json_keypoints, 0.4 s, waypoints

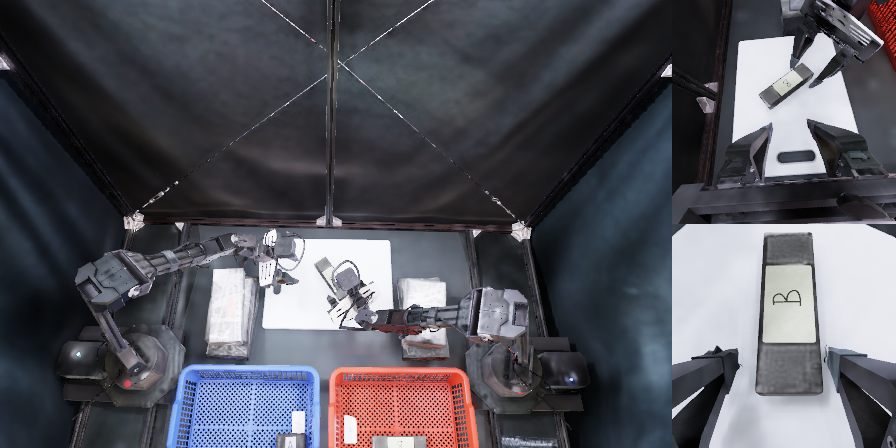R 212 -38 25, 57 41 -71, 57 -82 -1, 54. L 253 91 74, -1 -70 -72, -100 1 1, 52. Camera -211 -1 1255, 46 -2 -89, 1 -100 3
{"right": {"points": [143.0, -86.8, 109.8, 190.5, -7.2, 24.9, 233.3, -68.2, 24.4]}, "left": {"points": [255.0, 174.2, 159.7, 217.4, 90.9, 74.0, 289.0, 90.4, 73.0]}}

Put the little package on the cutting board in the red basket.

{"right": {"points": [167.3, -71.0, 125.1, 206.6, 3.6, 31.8, 249.7, -58.0, 31.0]}, "left": {"points": [254.7, 174.0, 159.7, 216.7, 90.7, 74.0, 289.1, 90.2, 73.0]}}
